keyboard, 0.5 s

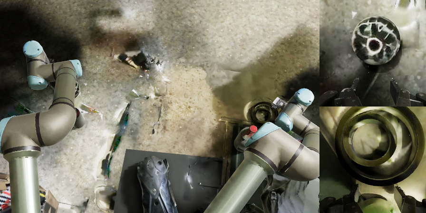R 585 1708 587, -6 100 -4, 66 7 74, 62. L -542 1628 798, -4 100 4, -27 3 -96, 56. Camera 1724, 0 93 37, 100 0 0

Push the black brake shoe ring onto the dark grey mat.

R> a9 f1 w9 q2
